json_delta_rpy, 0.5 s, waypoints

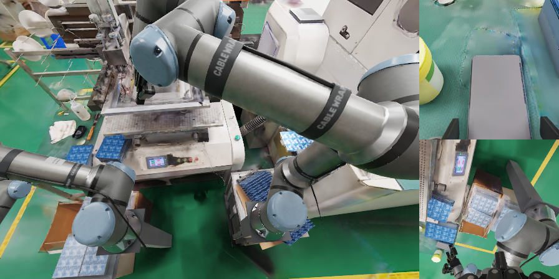R 293 141 646, -15 40 -91, -93 -36 0, 1. L 358 901 28, 57 -4 -82, -7 -100 0, 87. Camera -92 -32 998, 55 -6 -83, -7 -100 2

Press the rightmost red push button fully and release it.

{"right": {"position": {"x": 0.0, "y": 0.2, "z": -0.2}, "grip": 0.00}, "left": {"position": {"x": -28.6, "y": 2.4, "z": 130.4}, "grip": 1.00}}
